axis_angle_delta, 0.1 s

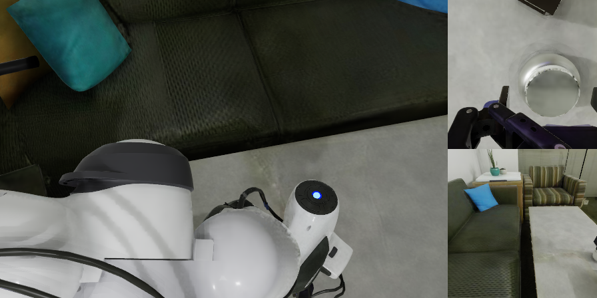R 592 -26 71, -1 0 -100, 24 97 -1, 89. Camera 315 -312 1093, 21 52 -83, 92 -38 0

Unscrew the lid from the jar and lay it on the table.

position: 0.4 0.1 0.3; rotation: 0.25 -0.80 -0.55 1.2; gripper: 8.9
